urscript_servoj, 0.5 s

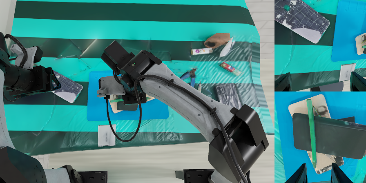R joints 44 108 89 -62 0 -50, 280 41 113, 12 10 -99, 99 6 12, 29. L joints 22 92 81 -78 16 16, 281 292 168, 12 -25 -96, 9 -96 26, 70. Camera 53 27 814, 31 -1 -95, -2 -100 0
servoj([0.7745, 1.8886, 1.5555, -1.0874, 0.0079, -0.8671]) # right
rq_move(179) # right
servoj([0.3759, 1.5988, 1.4146, -1.3667, 0.2810, 0.2725]) # left
rq_move(73) # left

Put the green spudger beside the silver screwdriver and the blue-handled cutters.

servoj([0.7828, 1.9019, 1.5182, -1.0606, 0.0124, -0.8800]) # right
rq_move(176) # right
servoj([0.3913, 1.6263, 1.4445, -1.3731, 0.3085, 0.2882]) # left
rq_move(72) # left
